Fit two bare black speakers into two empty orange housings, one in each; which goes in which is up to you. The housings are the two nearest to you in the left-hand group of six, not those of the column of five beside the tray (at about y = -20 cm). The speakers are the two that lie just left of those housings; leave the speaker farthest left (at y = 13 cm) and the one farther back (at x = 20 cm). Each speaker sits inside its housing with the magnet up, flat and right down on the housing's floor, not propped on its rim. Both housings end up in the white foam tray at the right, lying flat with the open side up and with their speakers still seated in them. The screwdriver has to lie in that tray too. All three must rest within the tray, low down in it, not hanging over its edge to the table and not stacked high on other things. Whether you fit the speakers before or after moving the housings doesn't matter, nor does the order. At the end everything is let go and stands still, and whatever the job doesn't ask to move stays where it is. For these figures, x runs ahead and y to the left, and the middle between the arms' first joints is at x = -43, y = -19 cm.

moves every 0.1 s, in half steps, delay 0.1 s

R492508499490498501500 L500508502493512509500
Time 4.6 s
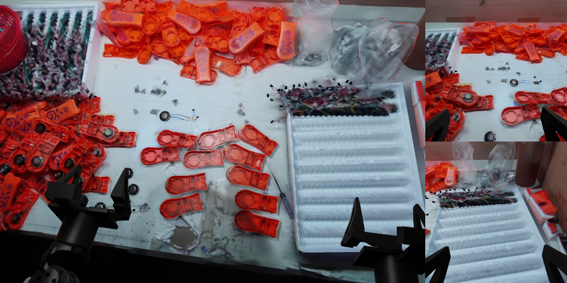C572 R552658269511536593599502487089e527647112 L430655285510535593599503488089e414647127

R480516499480496505500 L494516503486522518500
R476516501477494507495 L489520506485528524495
R472508506479494507495 L483516510487528526495
R472510504479494507491 L487516508485528526491
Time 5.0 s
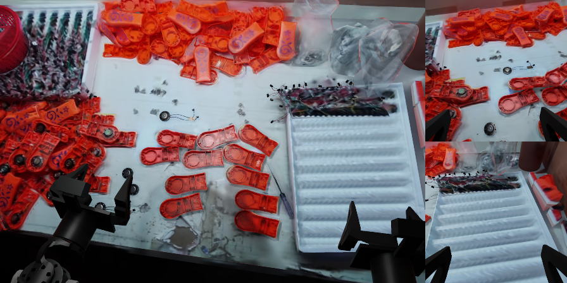C572 R550662268509549587599503488086e528648114 L431659285521545587595510472086e403646131

R470512504477494507494e518512528 L487518508485528526494
R470514504477494507493e518512532 L491516509485530524493
R474510505479494507500 L487516510485528524500
R474510503477496507494 L485516510485528526494
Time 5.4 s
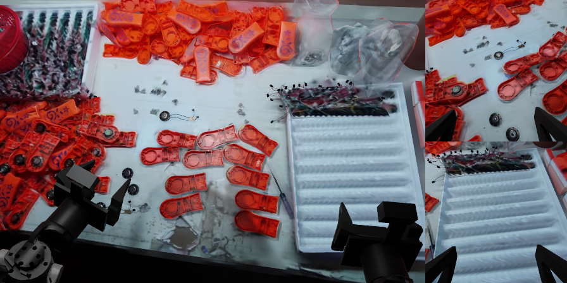C572 R546665268503563578599505491075e532650119 L430664286530558576585520451075e384643140

R470512502477494507500 L485516510485528526500
R471518498471490506495e745478551 L485516510485528526494
R475526493462490505500e760466575 L483514512487528526500
R467530492466486498493e740460576 L484512514487528524494
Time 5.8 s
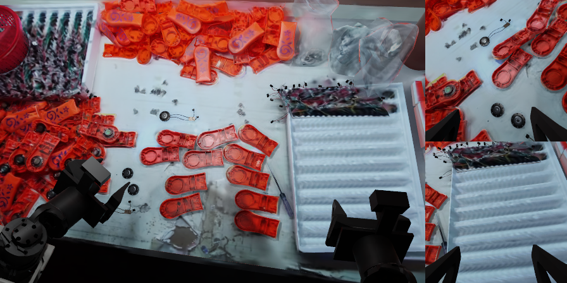C572 R542665269499569573599510491067e548650125 L430669286535572560567526430067e365636156

R456536488469480494494e717454575 L482512514487528524500
R450540484476474487490e701448575 L480512517487528526495
R446544485482468482493e685444575 L480510517487526526500
R442542485489466479490e663444576 L480508519487526526494
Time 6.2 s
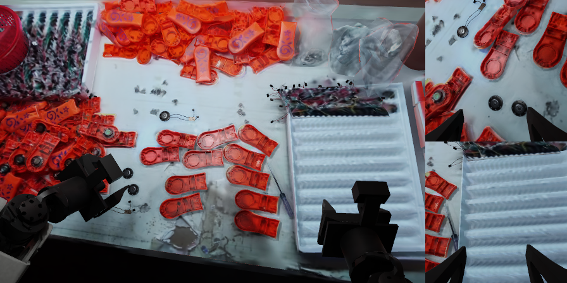C572 R535667270494574567600509498056e566647131 L430674286534582545549525417061e354629169

R440540488493464477493e641446577 L482506520489526524500
R440536492497464476490e619450577 L482506520489528524494
R445530495501466478493e592458575 L479506523489528526500
R456522504504472481490e565468568 L483504524489528524494
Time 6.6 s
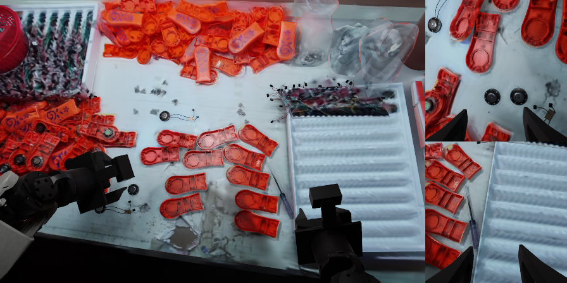C572 R523673267489577563598499517042e585641141 L429678286528591529528521406053e347621184

R467514510506476485492 L485506522487530524500
R479518511506478487494 L485508522485530526494
R483528506504478487500 L485508522485532528500e513484573
R494542501501488492500e533476538 L485510522485534528500e519488570
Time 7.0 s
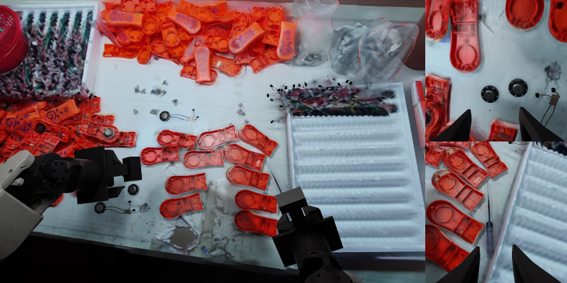C572 R516677268486575564593488534031e594636151 L428682286519597515507514401045e347616197

R502542502e526482531 L491508523487530524500e520492564
R507526505 L499500520492520515500
R505506507 L500500518494520513500
L496506513490524517500
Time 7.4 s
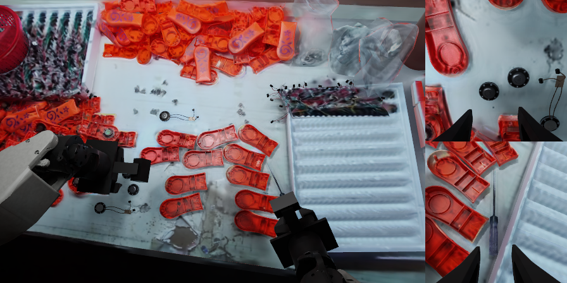C572 R516684268486576564592486537030e598633156 L427684289506600503485504401044e350615208

R496500499e514488518 L495516505492514513500
R496500497e517486522 L502508514
R498498500 L500506512
R501498504 L496512502
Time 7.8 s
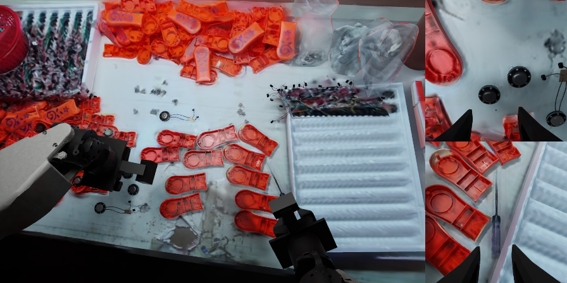C572 R516684268485576563592486537030e600632157 L426687289500600498478498402044e353615212

R496504497 L496514502
R498504496e515486520 L498514500
Re515486520 L498508500
R504498503 L498504500
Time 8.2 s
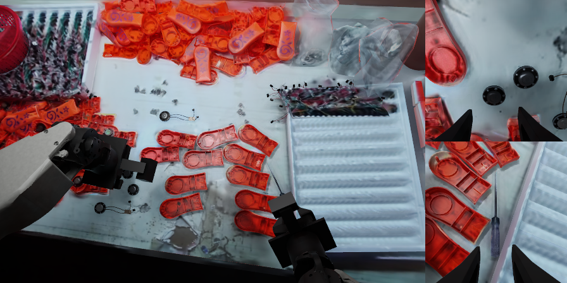C572 R515685267485576563592487538030e601631159 L426689290500600499479499402044e353616212

R507496505
hold
R498502496
hold
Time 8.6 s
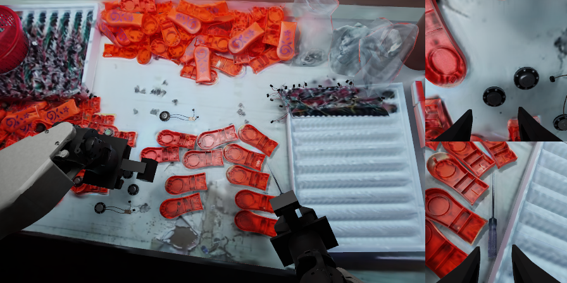C572 R516684268486576564592486537030e601630160 L426689290500600499479499402044e354616212

hold
hold
hold
hold
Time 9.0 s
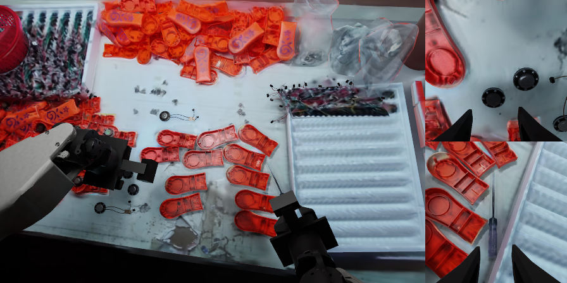C572 R516684268486576564592486537030e601630161 L426690290500600499479499402044e354616212

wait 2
R492502519500500500495
R483502539500500500495
R475502558500502500490 L500510502
R466498563500500502490 L502520504
R464500563500500502490e468514563 L501526504
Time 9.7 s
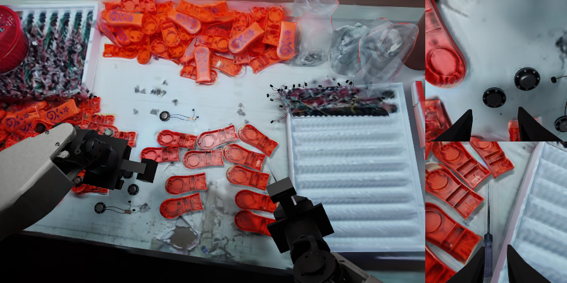C572 R513684277487576564592485536016e597632167 L425691291500600500479500402044e354616212

R468504563500500500494e472508566 L504526499
R482514549 L503520496
R492524531 L502516498
R498526514 L502510500
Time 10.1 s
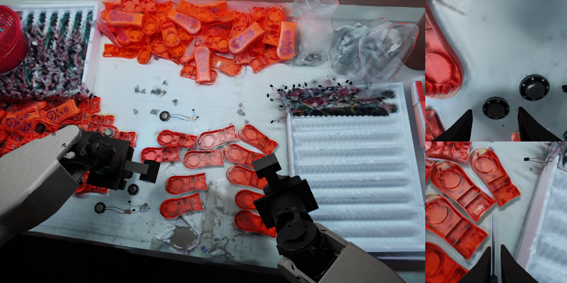C572 R510686286487576564592485536009e593634175 L426694291500600500479500402044e355618212

R498528498 L502508500
R498512500e505494509 L502504500500500500495
R496502501e507494509 L502504500500500500495
L502502500500500500490
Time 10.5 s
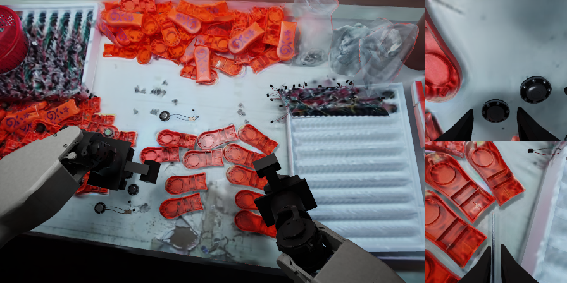C572 R508692285486577562592486537009e593634176 L426695291500600499479499402040e355618212

R505494507 L502502502500500500490
R503496506 L502502502500500500490
R502498504 L502502500500500500490
L500502500500502500490
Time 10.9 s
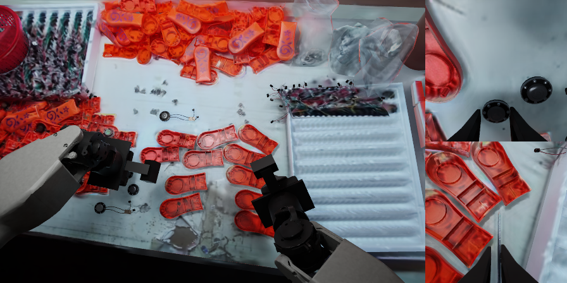C572 R508691285486576563592486537009e593634177 L426695291500600500479500402024e355618212

L500502498500500500490
L500502500500500500495
L500502500500500500495
L500474500500500500495
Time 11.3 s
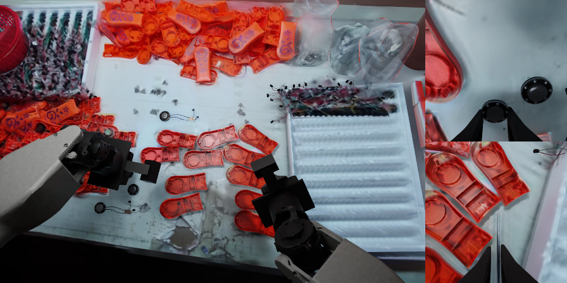C572 R509691286486576563592486537009e593634177 L426695291500600499478499402023e355618212

L500446500500500500505
L523438493
L543442488500498500500
Re510488513 L552450493
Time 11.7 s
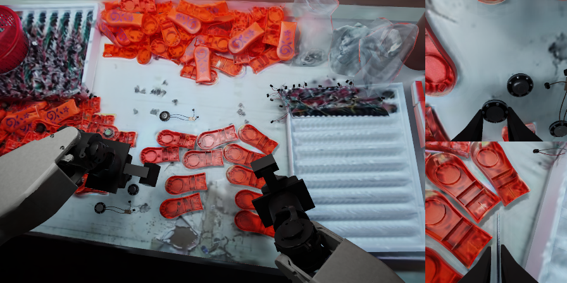C572 R509691286486576563592486537009e593634177 L429688288499600499479498402024e355617212

Re512486515 L565468488502498498500
L570482483
L576486480500496498500
R498504496 L559486486
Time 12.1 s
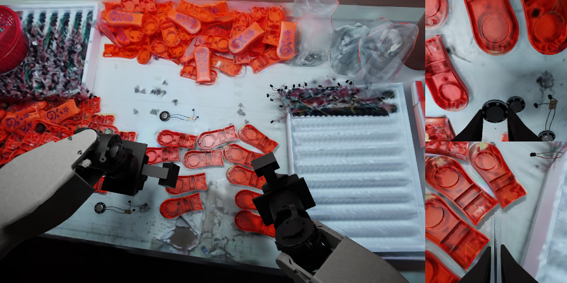C572 R509690286486576564592486537009e594633179 L442686285499600499481499402024e359619215

R498504496 L551490491
L545498490500498500500
Re509488511 L545498492
Re510488513 L543500488498498498500
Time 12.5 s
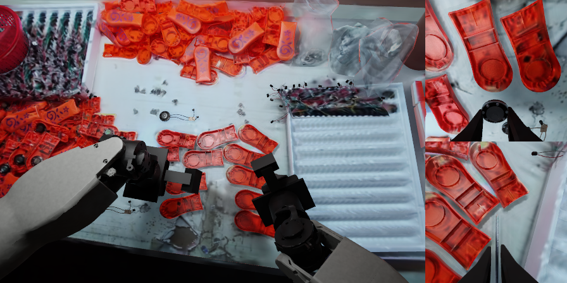C572 R508691285486576563592486537009e595632179 L451686282500600500482500402024e364623217

R503496506 L531498494
R502496504 L514504500
L501508504
L496510502
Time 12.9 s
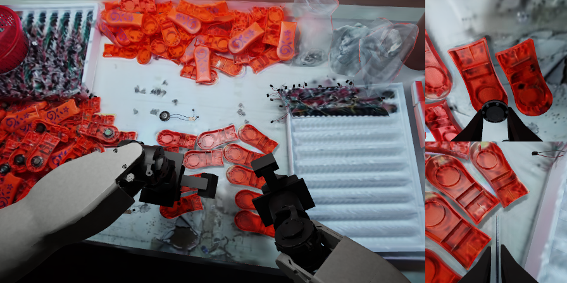C572 R509691286486576563592486537009e595631180 L456687281501600499482499402024e368625218

L496510502e509514489
L498510502e510516487
L501514494
Re507492509 L501512492
